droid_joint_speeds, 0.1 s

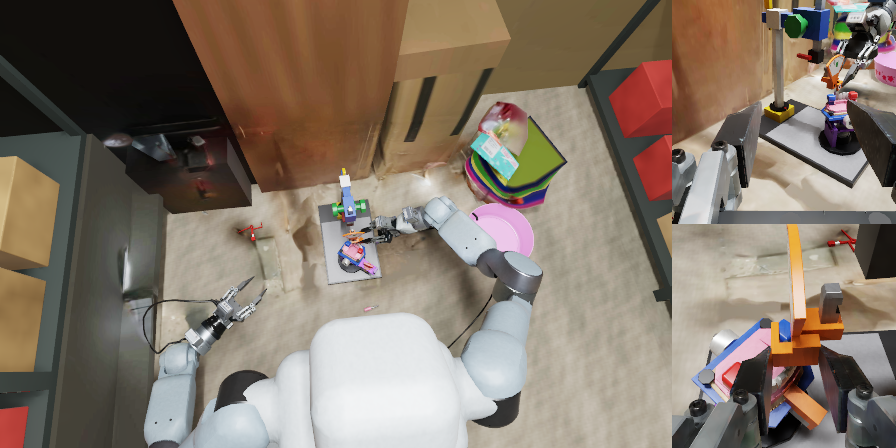R joints -20 58 -43 48 32 22 -60, 468 -65 155, -3 85 -53, 100 3 -1, 28. L joints -78 49 143 -88 -40 -34 53, 315 263 285, 66 -74 -11, -74 -67 0, 53. Camera 51 38 1493, 34 -2 -94, -11 -99 -1

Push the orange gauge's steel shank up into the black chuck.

[0.05, 0.10, 0.00, -0.17, 0.00, 0.03, -0.05, 0.86, 0.00, 0.00, 0.00, 0.00, 0.00, 0.00, 0.00, 0.46]
